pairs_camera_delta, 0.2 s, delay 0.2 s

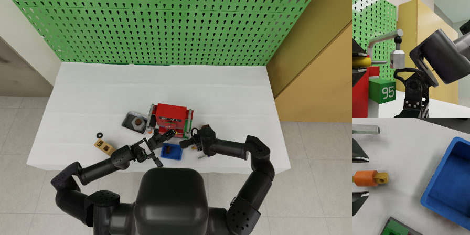R 141 195 1225, -1 41 91, -32 -87 38, 41. L -18 83 984, 85 -48 22, 0 42 91, 15. Camera 1249, 2 -42 -91

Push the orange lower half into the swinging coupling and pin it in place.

R: position x=+5 y=-5 z=+2 rotation rx=-0.1 ry=+0.3 rz=-3.1 grip=+1 | L: position x=+0 y=+0 z=+0 grip=-15
